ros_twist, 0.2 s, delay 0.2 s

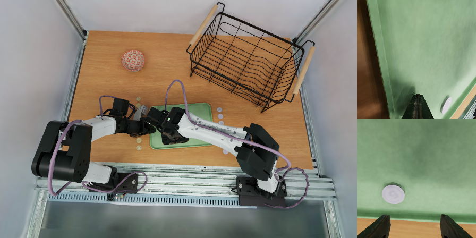R 179 58 50, -1 1 -100, 16 -99 -1, 45. L 224 156 14, 8 -73 -68, 6 -67 74, 0. Camera 16 48 823, 31 0 -95, 3 -100 1

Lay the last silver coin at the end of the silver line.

right_twist: {linear: {x: -0.001, y: -0.005, z: -0.052}, angular: {x: -0.04, y: 0.00, z: -0.07}}
right_gripper: {position: 0.046}
left_twist: {linear: {x: 0.003, y: 0.000, z: 0.000}, angular: {x: 0.00, y: 0.00, z: 0.00}}
left_gripper: {position: 0.000}
